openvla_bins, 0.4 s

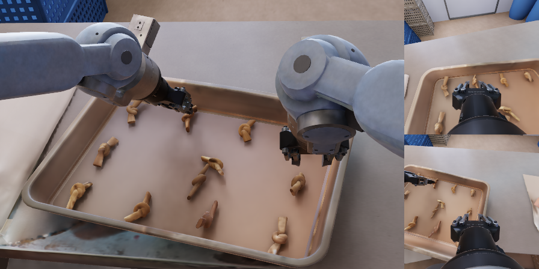R 168 43 815, 15 34 93, 99 -1 -15, 34. L -38 -50 1020, 34 22 92, 89 25 -39, 34. Camera 705, -11 -72 -69

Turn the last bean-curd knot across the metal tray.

128 128 128 128 128 128 86 133 171 70 101 123 142 85
